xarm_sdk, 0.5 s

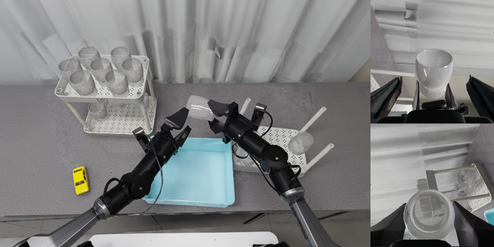R 383 -94 299, 76 63 -15, -18 -2 -98, 60. L 350 -17 294, 81 -58 5, 1 9 100, 93. Camera 1 -8 852, 52 -1 -85, -2 -100 0
right.set_servo_cartesian([382.7, -93.9, 298.9, -99.0, 5.8, -51.6])
right.set_gripper_position(514)
left.set_servo_cartesian([350.0, -17.5, 294.2, 87.3, 4.6, 54.1])
left.set_gripper_position(792)

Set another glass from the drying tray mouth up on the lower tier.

right.set_servo_cartesian([382.7, -94.0, 298.6, -99.0, 5.8, -51.6])
right.set_gripper_position(423)
left.set_servo_cartesian([381.9, -32.6, 298.6, 87.3, 3.8, 54.6])
left.set_gripper_position(799)
